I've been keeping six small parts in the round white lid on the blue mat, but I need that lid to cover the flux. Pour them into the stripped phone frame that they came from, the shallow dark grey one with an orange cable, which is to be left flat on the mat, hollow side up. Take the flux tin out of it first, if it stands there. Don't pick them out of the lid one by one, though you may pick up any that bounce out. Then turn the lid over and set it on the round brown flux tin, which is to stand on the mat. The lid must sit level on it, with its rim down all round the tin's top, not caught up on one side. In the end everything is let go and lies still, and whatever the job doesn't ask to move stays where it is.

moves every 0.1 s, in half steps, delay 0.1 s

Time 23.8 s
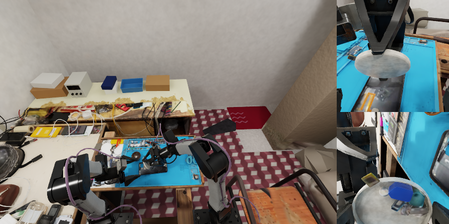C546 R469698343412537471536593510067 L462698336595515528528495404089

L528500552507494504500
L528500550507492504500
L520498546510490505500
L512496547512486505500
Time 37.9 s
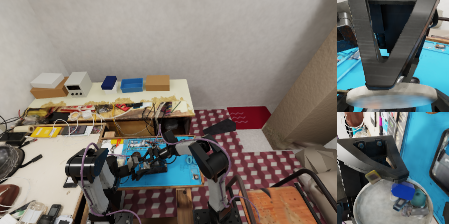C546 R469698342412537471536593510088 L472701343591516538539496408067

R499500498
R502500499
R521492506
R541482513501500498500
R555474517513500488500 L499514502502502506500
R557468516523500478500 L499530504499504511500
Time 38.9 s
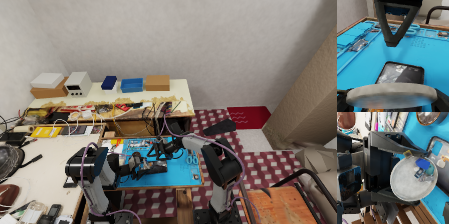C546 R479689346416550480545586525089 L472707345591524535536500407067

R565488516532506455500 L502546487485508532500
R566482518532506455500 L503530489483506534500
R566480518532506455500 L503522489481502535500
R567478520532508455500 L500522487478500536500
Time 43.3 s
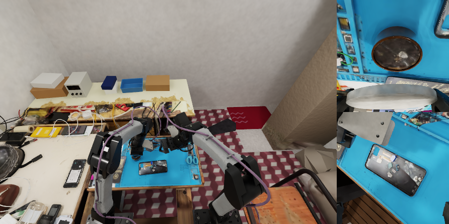C546 R498677352445583512576543549089 L448707364465594495514500401067

L494502494495498506500
hold
hold
hold
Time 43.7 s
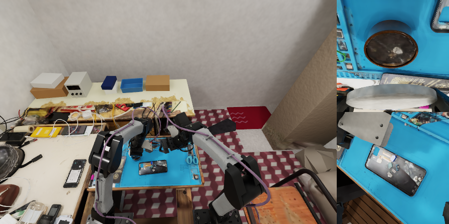C546 R498677352445583512576543549089 L447707363462592492515498401067

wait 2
L503522503496500499500
L503540503490500503500
L503540503490500503500
L502538501494500500500
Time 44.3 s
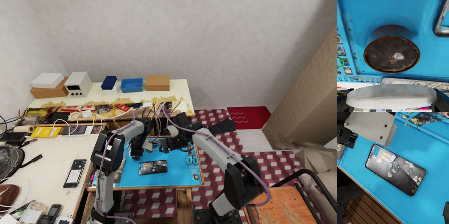C546 R498677352445583512576543549089 L447710363461591489515495401067

L503530503
L504526505
L503528503
L503530497
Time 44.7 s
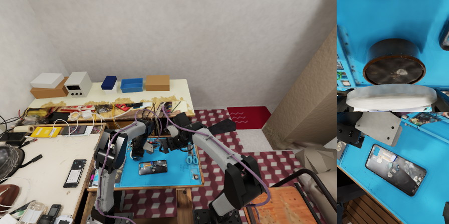C546 R498677352445583512576543549089 L448714364461591489515494401067

L505526494
L508522493
L508518493
L508516493
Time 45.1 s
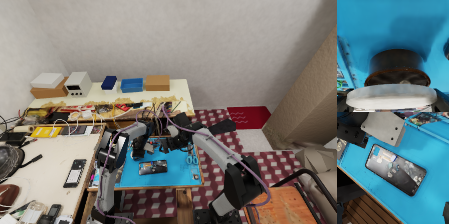C546 R498677352445583512576543549089 L448716364461591489515494401067

L506512494499500502500
L503512495497500505500
L501514496497500511500
L497512497496498516500
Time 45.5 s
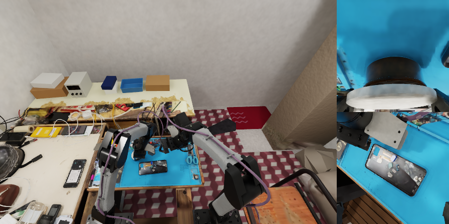C546 R498677352445583512576543549089 L449717364459590489515494401067

L495514497497498518500
L493516496497498518500
L493514496498498513500
L494512495498498507500
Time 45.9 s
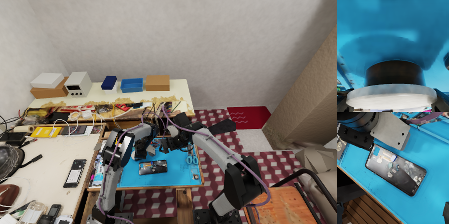C546 R498677352445583512576543549089 L449718364450586488515494401067

L494512495
L495512497
L495512497
L497512497
L499512496
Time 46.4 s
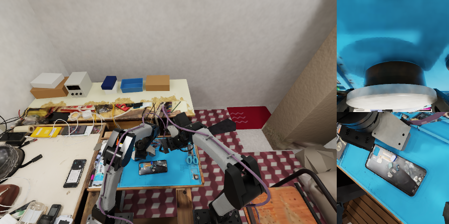C546 R498677352445583512576543549089 L449718364449585488515495401067

L499510496
L501510498
L501504498
L501504498
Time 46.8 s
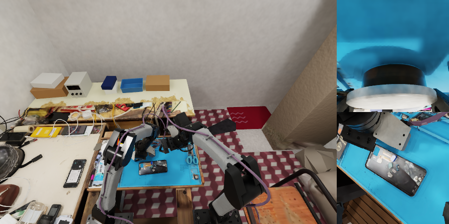C546 R498677352445583512576543549089 L448719364448584487515494401067

L501504498
L501502498
hold
L499502498500500500520
L499502498500500500520
L499498498500500500512
L501492502
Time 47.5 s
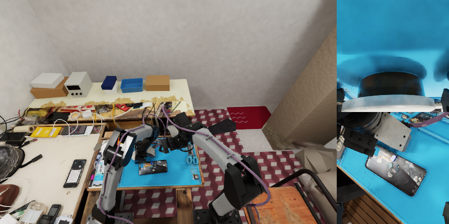C546 R498677352445583512576543549089 L449720363449585487515494401085

L498490501
L498490501
L500474500
L502458501
L510434505
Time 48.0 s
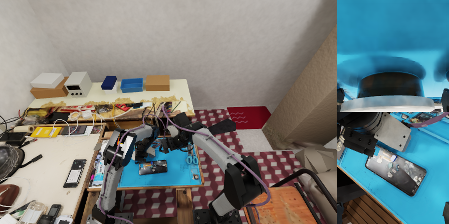C546 R498677352445583512576543549089 L449720363449585486515493401086

L519414509
L527404506
L534400502
L524422495
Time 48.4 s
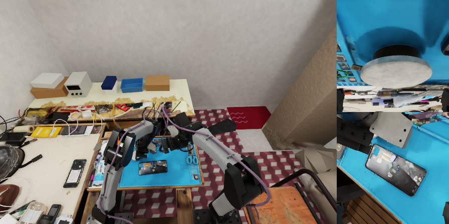C546 R498677352445583512576543549089 L451711365449585487516494401086

L512446490
L498468486
L499474490
L501478496
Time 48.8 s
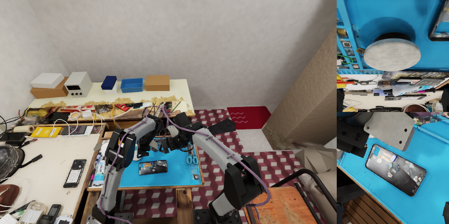C546 R498677352445583512576543549089 L454706365448584486515493401086

L502478499
L502480501
L502482501
L503488503
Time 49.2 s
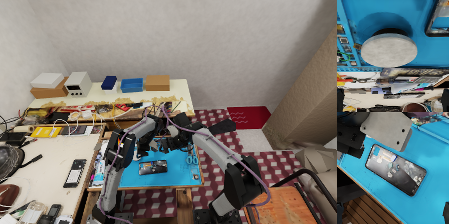C546 R498677352445583512576543549089 L454704364448584486516493401086

L501494502
hold
hold
hold
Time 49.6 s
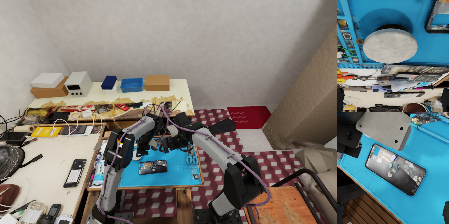C546 R498677352445583512576543549089 L454703365448585487516494401086

hold
hold
hold
hold
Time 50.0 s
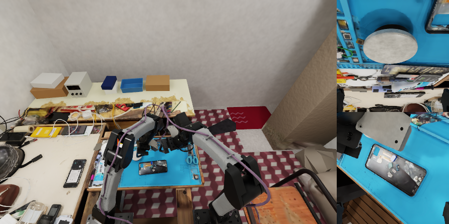C546 R498677352445583512576543549089 L454703365448585487516494401086

hold
hold
hold
hold
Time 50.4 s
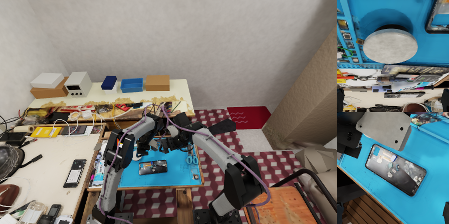C546 R498677352445583512576543549089 L454703365448585487516494401086

hold
hold
hold
hold
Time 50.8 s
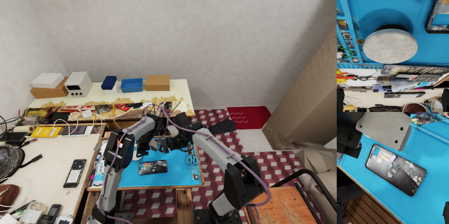C546 R498677352445583512576543549089 L454703365448585487516494401086

done
